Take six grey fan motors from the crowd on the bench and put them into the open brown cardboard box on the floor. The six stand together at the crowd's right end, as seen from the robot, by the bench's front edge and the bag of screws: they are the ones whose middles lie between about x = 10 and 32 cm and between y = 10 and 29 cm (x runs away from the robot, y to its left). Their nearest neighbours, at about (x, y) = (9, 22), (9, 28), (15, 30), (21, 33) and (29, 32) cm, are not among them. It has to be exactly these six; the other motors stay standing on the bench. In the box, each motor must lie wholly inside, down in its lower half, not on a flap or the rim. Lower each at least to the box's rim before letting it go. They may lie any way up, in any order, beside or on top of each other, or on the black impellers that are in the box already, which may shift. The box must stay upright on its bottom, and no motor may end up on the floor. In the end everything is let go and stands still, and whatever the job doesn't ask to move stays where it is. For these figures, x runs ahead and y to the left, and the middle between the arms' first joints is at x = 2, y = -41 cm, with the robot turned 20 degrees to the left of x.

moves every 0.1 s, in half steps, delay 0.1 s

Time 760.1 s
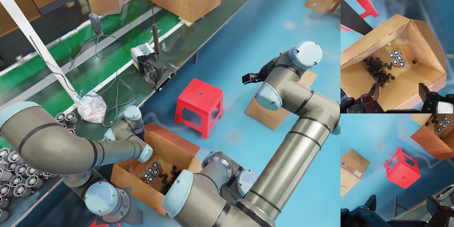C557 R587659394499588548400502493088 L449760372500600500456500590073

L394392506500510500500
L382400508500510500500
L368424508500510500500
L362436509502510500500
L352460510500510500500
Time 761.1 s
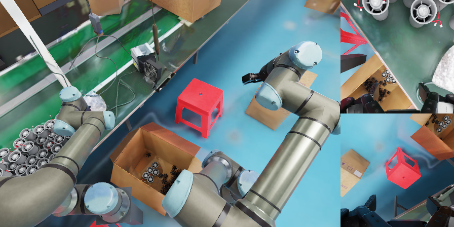C557 R587659394499588548400502493088 L391736375500600500469500595073

L350502508
L356506507
L380518506
L404526505
L442528504
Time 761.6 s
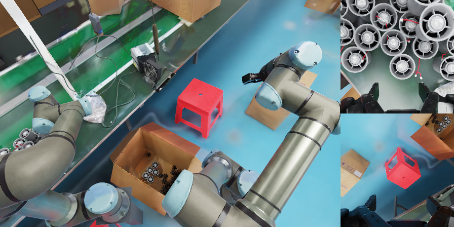C557 R587659394499588548400502493088 L357739377500600500471500596073

L462522503
L486512502
L492504501
hold
hold
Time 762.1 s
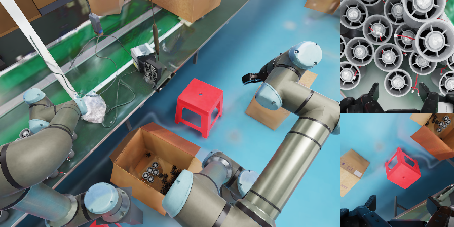C557 R587659394499588548400502493088 L353742377500600500471500596073

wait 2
L500508498
L500518498
L500532498
L500540498
L502544498
L502544498
L500536498
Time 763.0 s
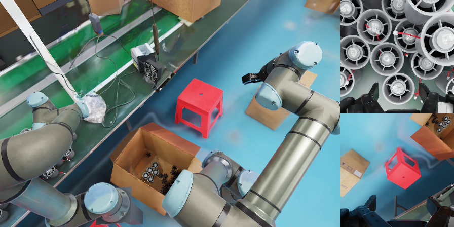C557 R587659394499588548400502493088 L353749377500600500471500596073

L500528500
L500516500
L502510498
L502504498
hold
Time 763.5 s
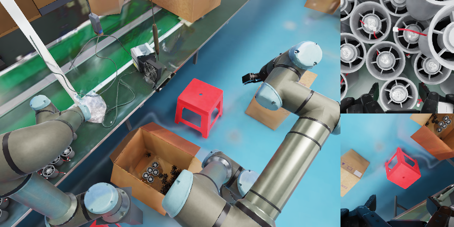C557 R587659394499588548400502493088 L353754377500600500471500596073

L500498500500500500463
L500498500500500500463
L500496500500500500464
L500494500500500500481
L500480500500500500484
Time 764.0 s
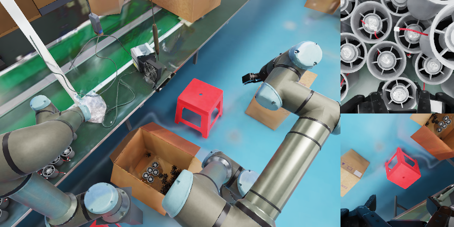C557 R587659394499588548400502493088 L353753377500600500471500596052

L500470502500500500484
L500436502500500500484
L500414502
L500408502
L500426502
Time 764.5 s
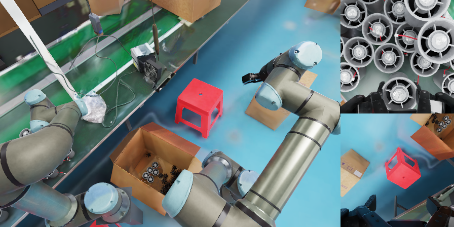C557 R587659394499588548400502493088 L353742377500600499471501596052

L500460500
L500482502
hold
hold
L514500498
L525500495
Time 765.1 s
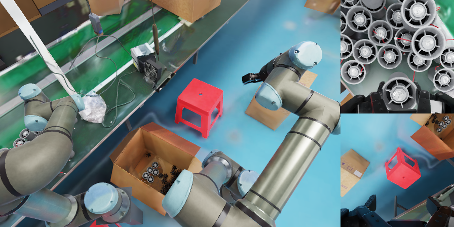C557 R587659394499588548400502493088 L353735377500600500471500596052

L563500486
L588500480
L626500473
L641500471
L653500467
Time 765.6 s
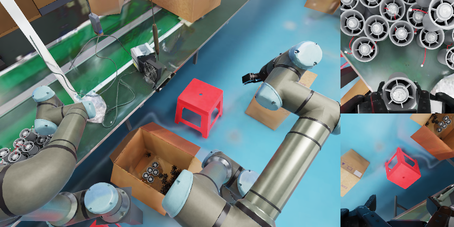C557 R587659394499588548400502493088 L371735373500600500471500596052

L653500467
L653506467
L653512467
L651524468
L649530468
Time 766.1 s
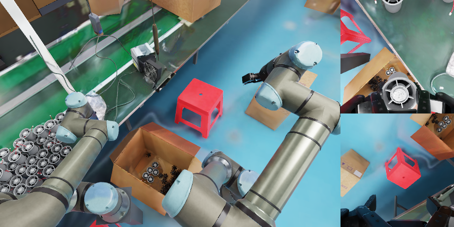C557 R587659394499588548400502493088 L409736365500600500471500596052

L647546468
L643556471
L633576470
L626588473
L609606473
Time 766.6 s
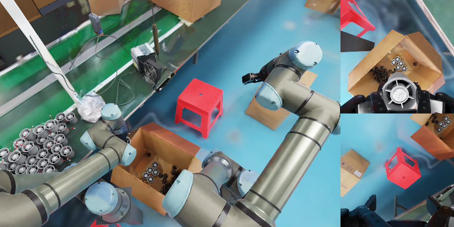C557 R587659394499588548400502493088 L438748360500600500471500596052

L602616476
L582630479
L572636482
L554644485
L547648486
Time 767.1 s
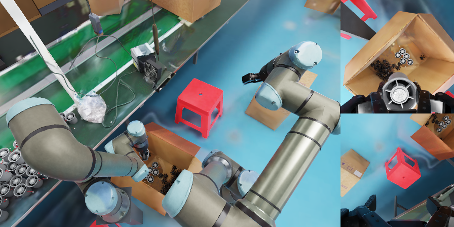C557 R587659394499588548400502493088 L461779355500600500471500596052

L531652490
L523654491
L513656494
L509658495
L504656497
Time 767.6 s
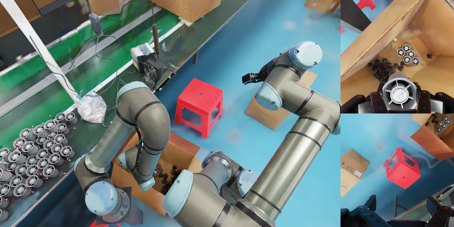C557 R587659394499588548400502493088 L466811354500600500471500596052

L500656498
L498652498
L498648498
L498622498
L498602498
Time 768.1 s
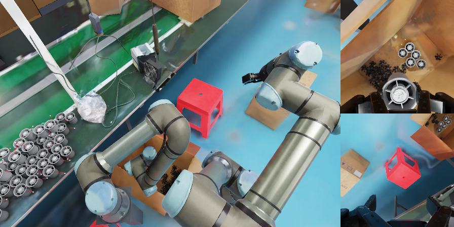C557 R587659394499588548400502493088 L466845354500600500471500596052

L500564498
L500544498
L500518498
L500508498
hold
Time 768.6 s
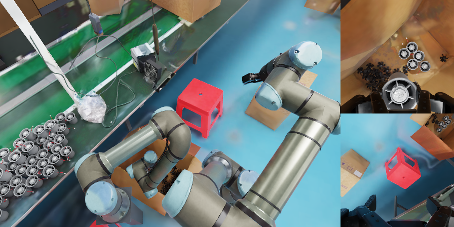C557 R587659394499588548400502493088 L466858354500600500471500596052

hold
L500498500500500500519
L500498500500500500519
L500486500500500500519
L500476500500500500509
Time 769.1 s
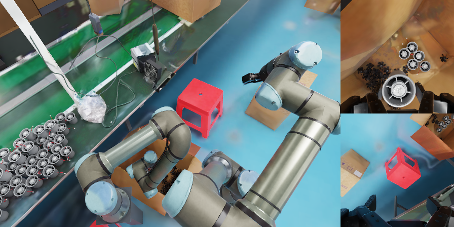C557 R587659394499588548400502493088 L466857353500600500471500596071

L500442500
L500418500
L500380502
L500366502
L500358502
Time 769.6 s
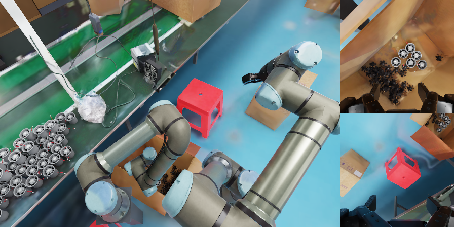C557 R587659394499588548400502493088 L466837353500600500471500596071

L500366500
L500386500
L500406500
L500440502
L500460502
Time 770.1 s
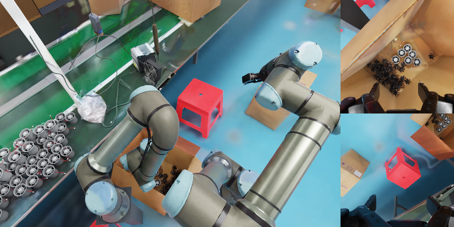C557 R587659394499588548400502493088 L466812353500600500471500596071

L500482500
L498492500
hold
hold
hold
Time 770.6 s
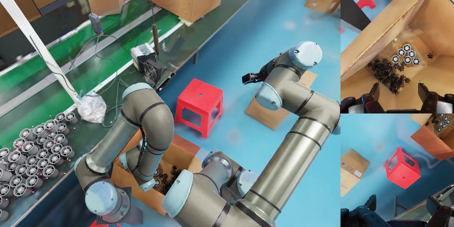C557 R587659394499588548400502493088 L466810354500600500471500596071

hold
hold
hold
hold
hold
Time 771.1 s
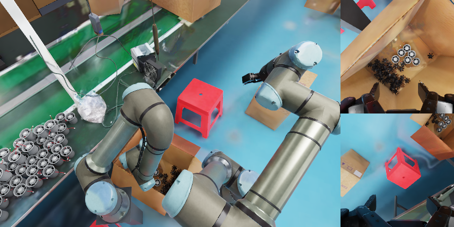C557 R587659394499588548400502493088 L466810354500600500471500596071

hold
hold
hold
hold
hold
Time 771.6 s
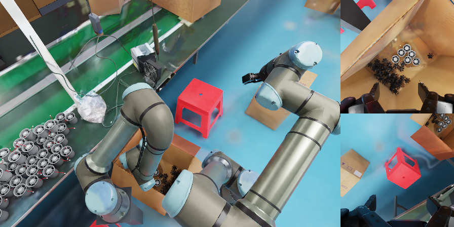C557 R587659394499588548400502493088 L466810354500600500471500596071

done
